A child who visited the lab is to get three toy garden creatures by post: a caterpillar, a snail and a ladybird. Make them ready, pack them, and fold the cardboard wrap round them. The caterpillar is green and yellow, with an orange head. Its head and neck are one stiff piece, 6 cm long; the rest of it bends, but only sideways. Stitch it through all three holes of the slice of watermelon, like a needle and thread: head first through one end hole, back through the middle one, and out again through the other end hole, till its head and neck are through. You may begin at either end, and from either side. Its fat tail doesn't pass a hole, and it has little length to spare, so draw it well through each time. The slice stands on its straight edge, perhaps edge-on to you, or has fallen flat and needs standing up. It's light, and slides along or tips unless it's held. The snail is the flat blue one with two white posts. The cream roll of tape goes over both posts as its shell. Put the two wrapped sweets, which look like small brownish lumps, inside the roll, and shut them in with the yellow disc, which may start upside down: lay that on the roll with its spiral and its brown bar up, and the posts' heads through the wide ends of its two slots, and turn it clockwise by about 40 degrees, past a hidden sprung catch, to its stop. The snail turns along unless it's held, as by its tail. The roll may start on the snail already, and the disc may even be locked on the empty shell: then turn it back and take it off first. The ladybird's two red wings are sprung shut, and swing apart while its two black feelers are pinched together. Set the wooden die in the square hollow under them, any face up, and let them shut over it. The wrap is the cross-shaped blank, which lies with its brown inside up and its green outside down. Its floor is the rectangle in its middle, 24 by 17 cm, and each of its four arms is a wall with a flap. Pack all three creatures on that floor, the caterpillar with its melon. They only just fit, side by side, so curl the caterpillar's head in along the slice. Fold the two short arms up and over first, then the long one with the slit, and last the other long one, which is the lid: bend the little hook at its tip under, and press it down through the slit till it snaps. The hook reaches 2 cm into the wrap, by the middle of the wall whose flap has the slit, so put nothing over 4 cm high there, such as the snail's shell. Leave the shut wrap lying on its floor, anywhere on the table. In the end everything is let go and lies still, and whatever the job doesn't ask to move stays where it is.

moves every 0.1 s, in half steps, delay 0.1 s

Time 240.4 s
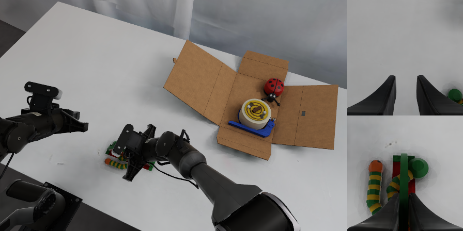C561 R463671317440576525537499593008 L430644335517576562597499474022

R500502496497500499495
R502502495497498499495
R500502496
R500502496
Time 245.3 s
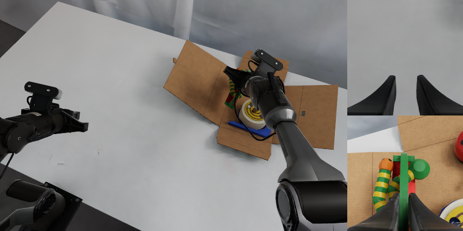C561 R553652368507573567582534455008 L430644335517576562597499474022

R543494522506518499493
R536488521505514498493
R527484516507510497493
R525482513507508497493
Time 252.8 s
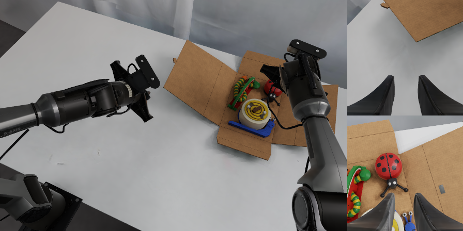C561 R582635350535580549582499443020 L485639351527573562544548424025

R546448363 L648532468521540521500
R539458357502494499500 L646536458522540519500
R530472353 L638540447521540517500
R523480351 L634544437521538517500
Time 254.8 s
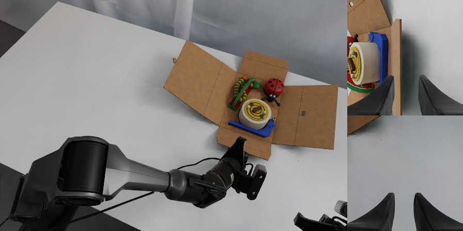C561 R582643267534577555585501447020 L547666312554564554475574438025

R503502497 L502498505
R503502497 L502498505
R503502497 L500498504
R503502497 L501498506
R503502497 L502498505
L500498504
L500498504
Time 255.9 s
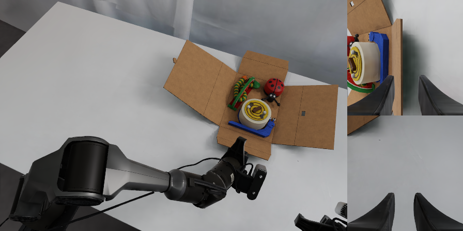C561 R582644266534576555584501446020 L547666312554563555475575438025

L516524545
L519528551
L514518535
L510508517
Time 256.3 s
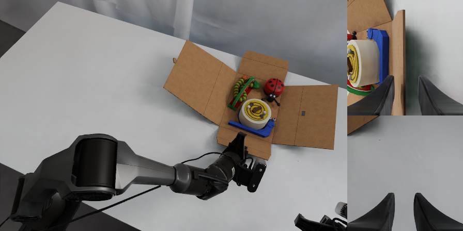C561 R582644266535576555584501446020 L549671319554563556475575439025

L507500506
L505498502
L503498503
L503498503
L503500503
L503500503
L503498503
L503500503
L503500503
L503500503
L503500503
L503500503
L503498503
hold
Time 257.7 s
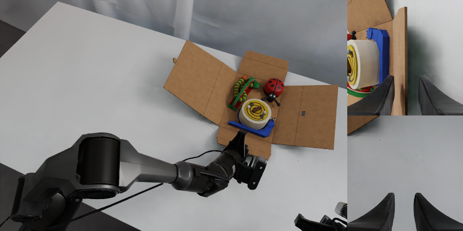C561 R582644266535576555584501446020 L550671319554563556476575439025

hold
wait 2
L499500503500500500494
L499502503500500500494
L500502500501500502488
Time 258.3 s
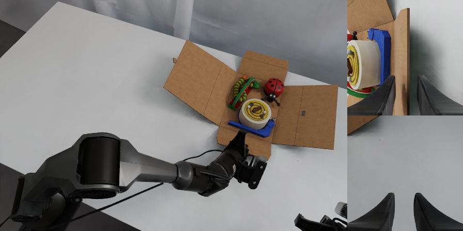C561 R582644266535576555584501446020 L550671319554563556476575439021

L500502500500500500489
L500500500500500500491
L497502499500500500494
L497502499501500502495
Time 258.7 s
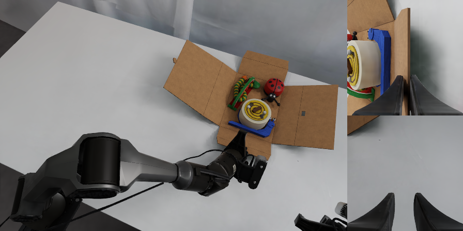C561 R582644266535576555584501446020 L550671320554563556476575439005

L497502499
hold
L498502496
L498502496
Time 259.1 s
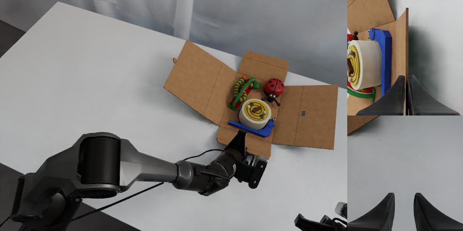C561 R582644266535576555584501446020 L550671320554562556476576439003

L498502496501500502504
L497502499
R497502499 L468498484492504506500
R497506497497500499500 L437492467483510510500
R497506497 L412490452475514513500
R499504498 L406486446473516514500
R490502526500488500500 L407486443475516513500
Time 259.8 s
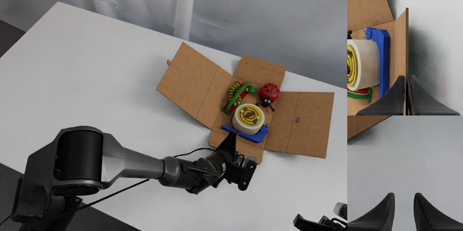C561 R582644266535576554584501446020 L541670315554570547470568433003

R481500555501478502500 L407486443475518513500
R467496598502464505494 L407486443475518513500
R460494630501454508494 L407486445475518513500
R455492649504448509493 L407486445475518513500
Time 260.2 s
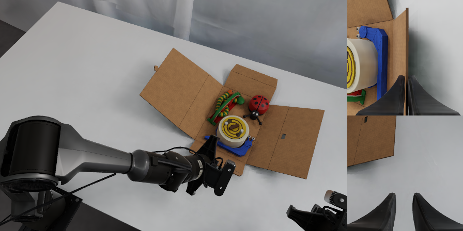C561 R578645275525577559590503457016 L526667307551580532460555427003

R453494653504446509495 L408486443473518514500
R451494654504446509500 L409488438479518512500
R448494653504446509500 L410492435484520509500
R446494652504446509500 L410496437489516505500
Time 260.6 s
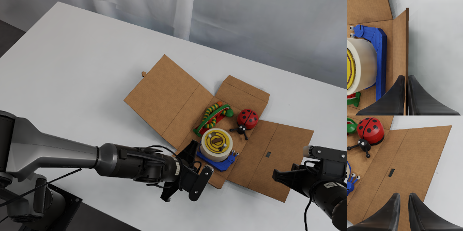C561 R572645300503577564599509485009 L511666299546587517450542424003

R441498647500444511500 L413496438493516503500
R440498643500442511495 L424496442496514502500
R438498640501442513495 L431498450498512501500
R435498639501442513500 L437498454497512499500
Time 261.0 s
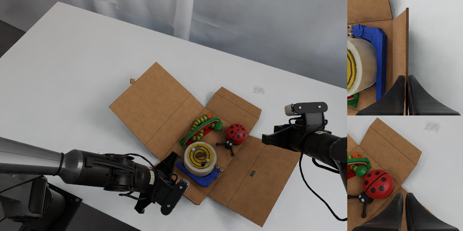C561 R565644326480575563598514515002 L497665290545589510443538427003

R434498637499442513500 L438498455497510499500
R441500617499448512500 L457498469497508499500
R447500596498454510500 L478498481
R457502565496464506500 L492496493
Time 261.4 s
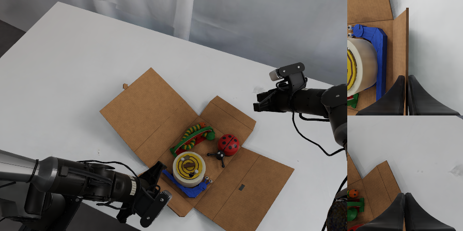C561 R556644352456572554587519544000 L489665285545589508439537430003

R467502543495472504500 L495496494
R475504522495482502500 L495496494
R482506513495488502500 L495496494
R486506504496492502500 L495498494
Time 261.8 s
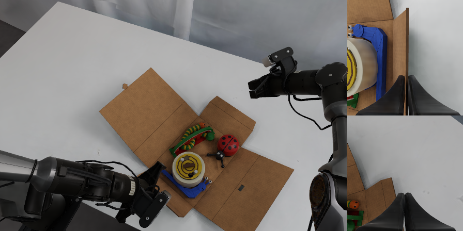C561 R553643358450571549582521554000 L489665285545589508439537430003

R488506499496494502500 L495498494
R489506496 L497498493
R491504495 L497498493
R491504495 L495498494
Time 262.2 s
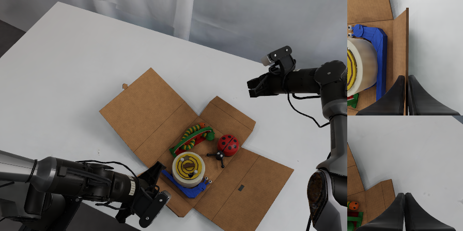C561 R553644359449571549581521555000 L489665285545589508439537430003

R491504495 L495496494
R491502495 L495498494
R489502496 L497498493
R489502496 L497498493
R491504495 L495498494
R491504495 L497498493
R491504495 L497498493
R490504493 L497498493
R504542489492498510500 L497496493
R517580484489500518500 L495498494
R525608478486500526500 L498498495
R533620481486500528500 L498498495
R530612484488500527500 L498498495
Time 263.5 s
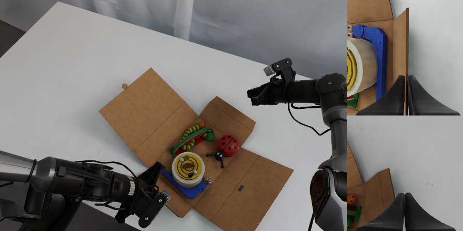C561 R557658356441568545578533552000 L488665285545589508439537430003

R522602486492500526500 L498498495
R508584490495498518500 L498498495
R497570493497496512500 L498498495
R491542495499496507500 L499498494
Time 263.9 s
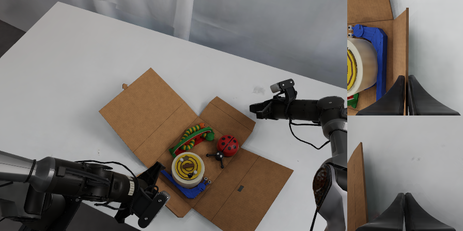C561 R561672355436564544576542549000 L488665284545589507439537430003

R491518495 L500498496
R480506485 L503498497
R466502474 L504496498
R460494465 L504496498
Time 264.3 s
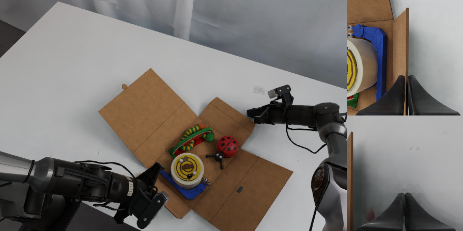C561 R560677353435563543575544549000 L488665284545589507438537430003

R459480468 L504496498
R460472470503494501500 L504498498
R460468470503494501500 L504496498
R454468466502494504500 L510492508492498506500
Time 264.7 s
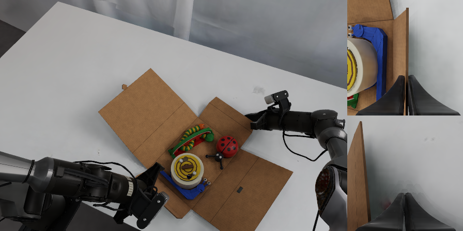C561 R557675349437563544576543548000 L488665284545589507438537430003

R449468464500492504500 L516488517482498515500
R449468466500492504500 L521486523476500520500
R452466467500492504500 L524486524472500521500
R452462467500494504500 L524488524474502520500
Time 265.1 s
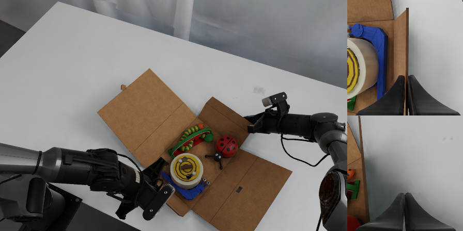C561 R552670343437564544576543548000 L489663286536593496436521427003

R452460467500494504500 L524490524476502520500
R453462469500494504500 L524492524478502519500
R455462468500494504500 L524492524478500519500
R455464468500494504500 L524492524480500518500
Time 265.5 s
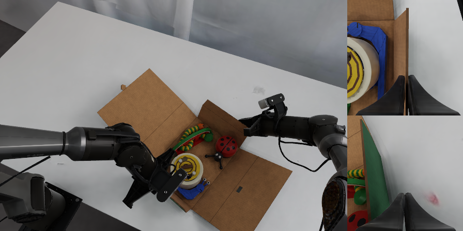C561 R548666339436564544576543549000 L491662288525595484434504425003

R454464466500496504500 L521494523480500518500
R463474475500496504500 L517496519487502510500
R472482486500496504500 L511496515494502505500
R479490492498496505500 L509498511
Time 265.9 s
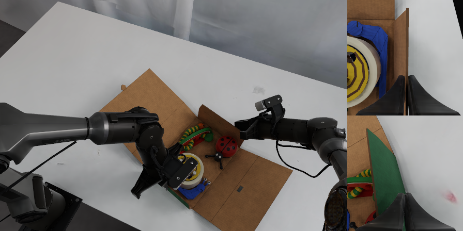C561 R544661335437564544576542549000 L493661290516595474435491425003

R483494492498496505500 L509498509
R483494492498496505500 L508498507
R483494492498496505500 L508498507
R483494492498496505500 L508498507
R483496492498496505500 L508498507
R486496493498496505500 L506498508
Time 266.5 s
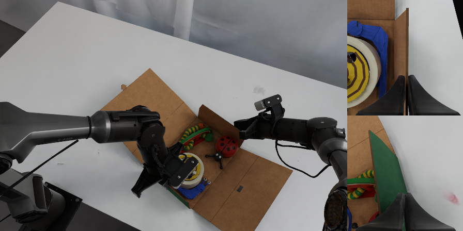C561 R543661335436563544576543549000 L494661290515595473435490425003

R488496492 L506498508
R489498494 L505498506
R489498494 L507500506
R489498494 L507498506
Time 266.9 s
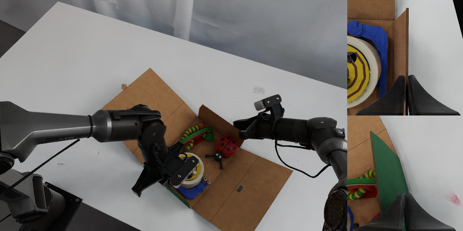C561 R543661335436563544576543549000 L494661291515595473434489425003

R490498493 L507498506
R490498493 L505498506
R491498495 L504500505
R491498495 L504500505
R491498495 L504500505
R491498495 L504498505
R491498495 L504498505
R491498495 L504500505
R491498495 L504500505
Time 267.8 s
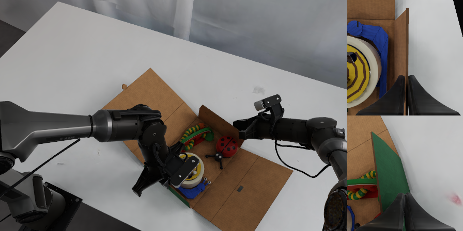C561 R543660335435563544575543550000 L494661291515595473434489425003

R493498494 L504498505
R495500498 L504498505
L504498505
L504500505
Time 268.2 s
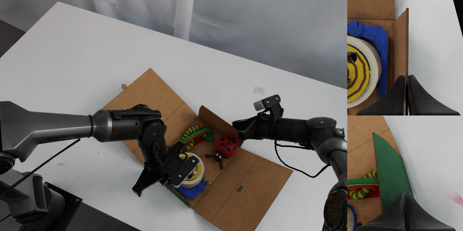C561 R542660335435562543575544550000 L494661291515595473434489425003

L504500505
L504498505
L504498505
L504500505
L504500505
L504498505
L507498510500500491514
L512498517499498483512
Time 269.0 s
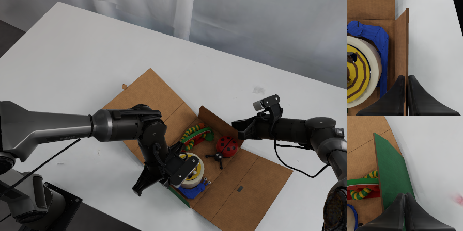C561 R542660335434562543574544550000 L494661291516595473434490426007

L514498520497498479518
L507498516495498478512
R494498492 L507500516495498480506
R488496483 L507500515495498485500
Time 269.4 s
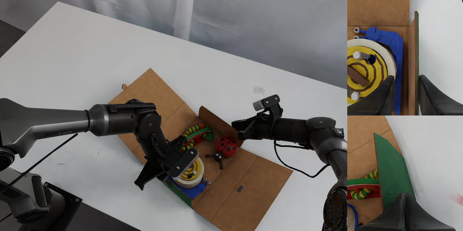C561 R542660334434562542574544550000 L497660295527592472433497426025

R483494477 L508502518498498490500
R484494479 L511504519
R488498483 L511506519
R492504486 L515508524
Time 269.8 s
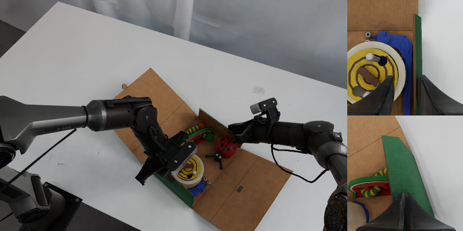C561 R538659331433561542574546550000 L499660297532590470432499426026

R492508488 L518510525
R492512488 L519512527
R495516489 L515512524
R496518491 L513514523
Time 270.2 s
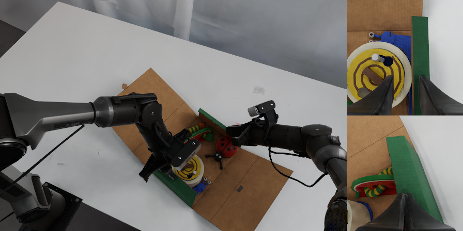C561 R537659329433561543574546549000 L501660299531590469432498427026

R501518493 L508518518
R503520497 L507522516
R505520496 L507522515
R505522496 L503520512
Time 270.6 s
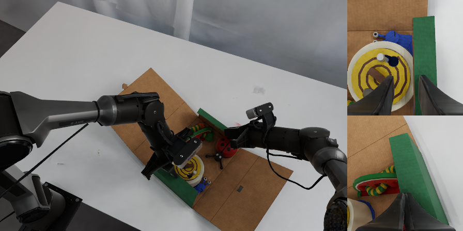C561 R536660329433561543573546550000 L502661300532589469432499427026

R505526496 L500516509
R505524496 L496516506
R505524496 L495516502498496505500
R505524498498500495500 L493514499498498505500
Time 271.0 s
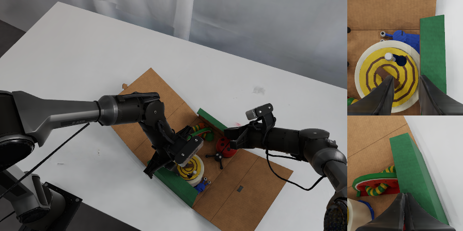C561 R535660328433560543573545551000 L504662302534589471433502426026

R505524498498500495500 L492514497496498506500
R505522498498500495500 L490514498496498506500
R505522496498500495500 L490514498496498506500
R505522498498500495500 L489514496496498506500
R505522498498500495500 L490514493496498506500
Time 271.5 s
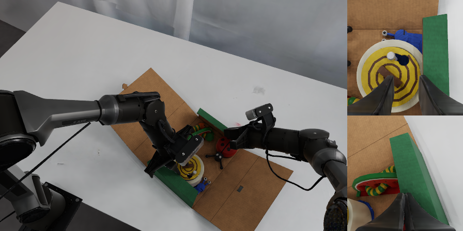C561 R535660328433560543573545551000 L504662302534589472434502425026

R505522498498500495500 L490512493496498506500
R505524496498500495500 L490512493496500506500
R505524498498500495500 L490512493496500506500
R505522498 L490512493498500505500
R505520498 L490512493
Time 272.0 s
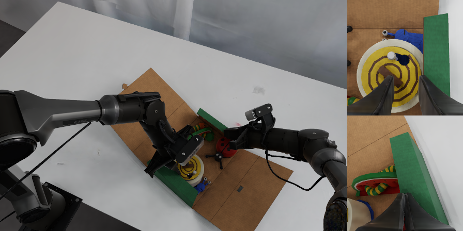C561 R535660328433560543573545551000 L504662302534589472434502425026

R505520498 L490512493496500506500
R505520498 L489512494496498506500
R507520497 L488512492496500506500
R505520498 L490512493496500506500
R505518498 L490512492496500506500
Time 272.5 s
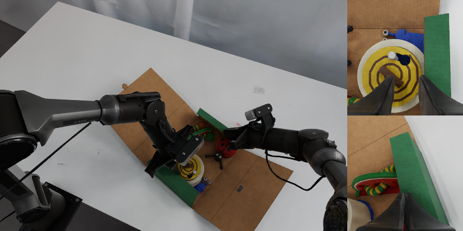C561 R535660328433560543573545551000 L504662303535589472434502425026

R507518497 L490512493496498506500
R507518497 L490510493
R507518497 L489510494498500505500
R507518497 L488510492
R507518497 L490510492496500506500
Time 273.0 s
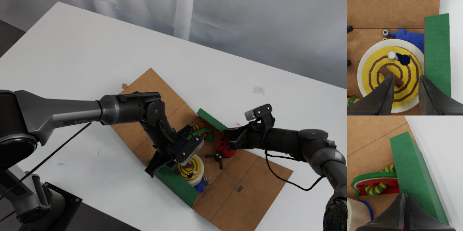C561 R535661328433561543573545551000 L504663303535589472434502425026

R506514499 L488512492496500506500
R508510499 L488510492496500506500
R507506501 L490510493
R507506501 L490510493496498506500
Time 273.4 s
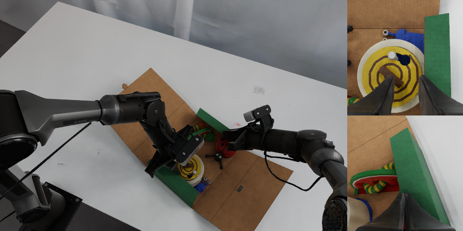C561 R535662328433561543573545551000 L504663303535589472434502425026

R507506501 L490510493
R507506501 L489512494
R507506501 L490510493
R507504501 L490510493
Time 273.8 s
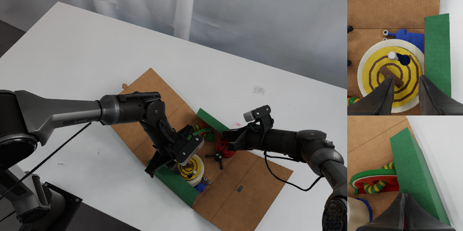C561 R535662328433561542573545551000 L504663303535589472434502425026

R507504501 L488510492
R507502501 L489510494
R507502501 L490512493
R504502500 L490510493
R504502500 L489510494
R504502500 L488510492
R505502502 L490512493
R504502500 L490512493
R504500500 L488510492
R504500500 L488510492
R504500500 L488512492496500506500
R504484500 L487496491496500506500
R504468500 L484482490496500506500
R526444484504504494500 L469460509489486505500
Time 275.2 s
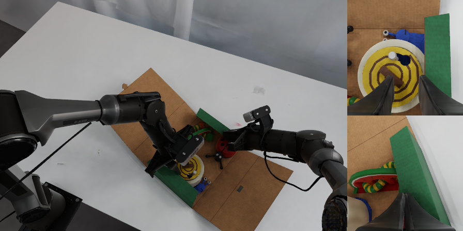C561 R535663327434562542574545550000 L504662303535589472434502425026

R547420472510506489500 L456444529484472503500
R575412447520510482500 L435446556476452500500
R589418425524514476500 L425452571471440498500
R592440402522514470500 L416466577463434497500
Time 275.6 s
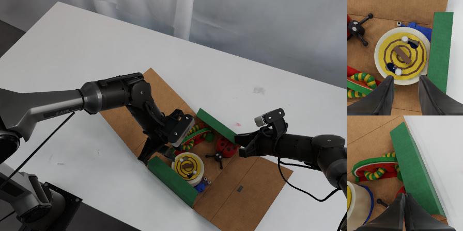C561 R544656320440566546579537549000 L498653311541587473448499415026

R588454393520514467500 L415476574461432496500
R575472383517512466500 L416480573460432494500
R565484376517512464500 L418482572460432494500
R548502373512512464500 L420484571459432492500
